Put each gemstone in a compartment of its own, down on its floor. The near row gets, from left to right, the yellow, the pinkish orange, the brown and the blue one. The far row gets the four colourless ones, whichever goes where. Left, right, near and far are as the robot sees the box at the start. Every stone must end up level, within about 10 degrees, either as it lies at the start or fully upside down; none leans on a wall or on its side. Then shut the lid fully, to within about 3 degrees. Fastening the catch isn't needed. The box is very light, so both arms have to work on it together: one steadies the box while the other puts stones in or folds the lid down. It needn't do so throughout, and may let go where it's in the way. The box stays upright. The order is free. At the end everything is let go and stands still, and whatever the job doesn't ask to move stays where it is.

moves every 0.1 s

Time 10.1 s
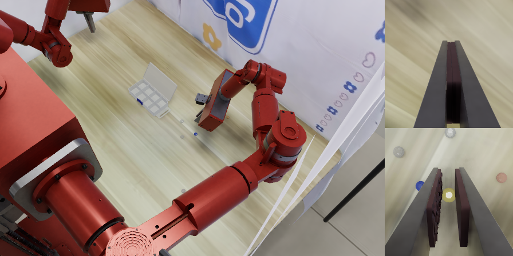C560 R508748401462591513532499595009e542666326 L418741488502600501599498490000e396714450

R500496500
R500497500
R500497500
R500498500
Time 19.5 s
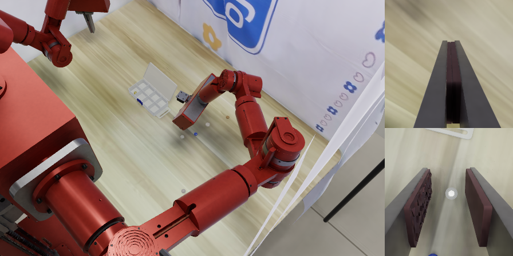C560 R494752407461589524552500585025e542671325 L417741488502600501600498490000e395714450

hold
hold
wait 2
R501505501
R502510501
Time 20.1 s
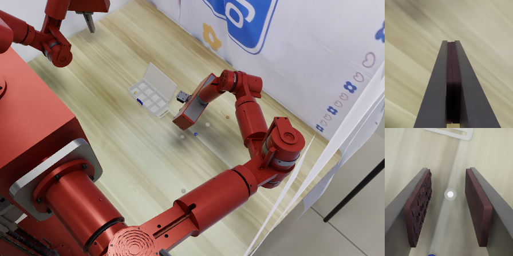C560 R494752407460588525552499586025e542671325 L417741488502600501600498490000e395714450

R502511501
R501512500
R501510500
R500507500
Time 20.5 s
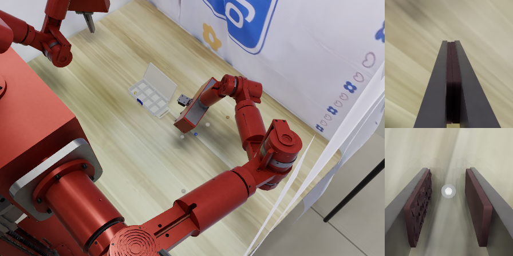C560 R494756407460588525552499585025e541674325 L417741488502600501600498490000e395714450

R500505500
R500504500
R500503500
hold
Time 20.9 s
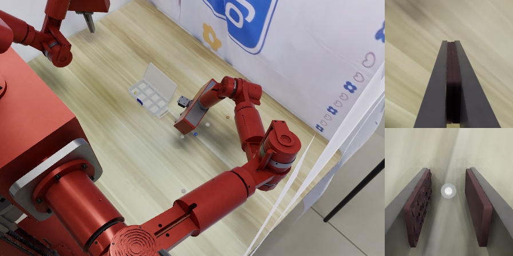C560 R494758407460588525552499585025e541675325 L417741488502600501600498490000e395714450

R500501500500499500483
R500500500500499500483
R499500500500500500495
hold
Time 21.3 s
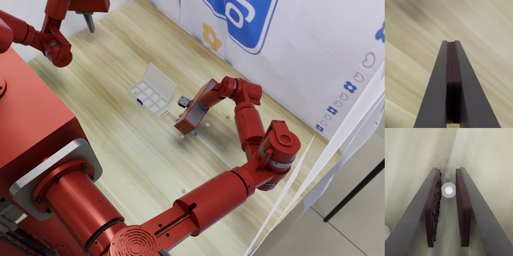C560 R494758407460588525552499586010e540675325 L417741488502600501600498490000e395714450

hold
hold
R500495500
R500489500
R500487500
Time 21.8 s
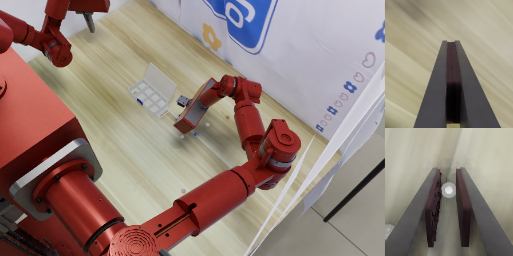C560 R494756407460589524551499586010e541674325 L417741488502600501600498490000e395714450

R500487500
R501486500
R501486500
R500486500
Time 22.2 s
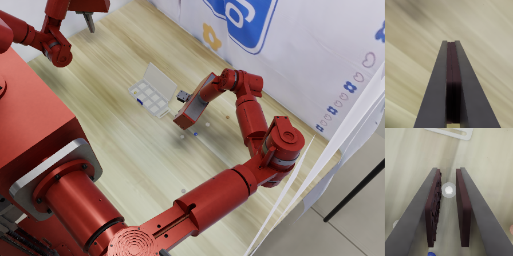C560 R494750407460589524551499586010e542670325 L417741488502600501600498490000e395714450

R500490500
R500496500
hold
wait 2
R497500504e498502502
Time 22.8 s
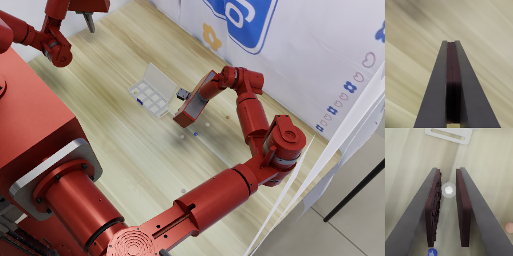C560 R494748407460589524551499586010e541670326 L417741488502600501600498490000e395714450

R487502515501503500500e490508510
R474503528502505499500e480515519
R463502538503506500500e470519526
R454501542503509501500e462521529
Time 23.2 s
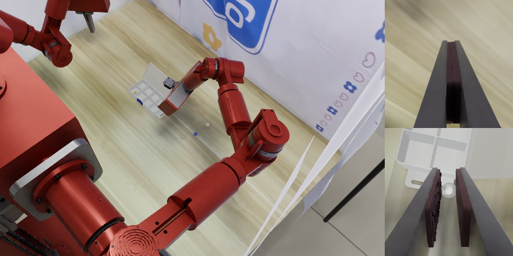C560 R484749418463588529557497582010e534674332 L417741488502600501600498490000e395714450

R450499540502510502500e458521528
R448497536502510503500e456518525
R453496530501510504500e460515520
R463496521500508504500e468510514
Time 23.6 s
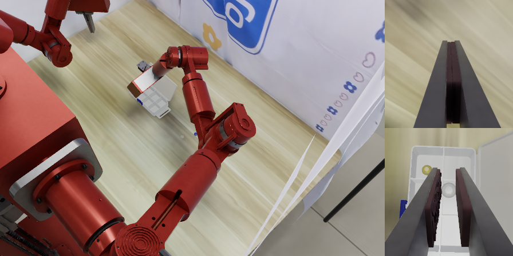C560 R462747435465585538571498570010e516682343 L417741488502600501600498490000e395714450

R477497511500504503500e481506508
R491499504e493502503
hold
hold
